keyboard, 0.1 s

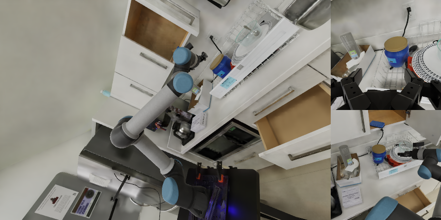R 80 195 884, 10 50 86, 90 33 -29, 76. Camera 551, -31 16 94, 45 89 0

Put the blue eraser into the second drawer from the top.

> d1 r15 w12 q1 l2 x1
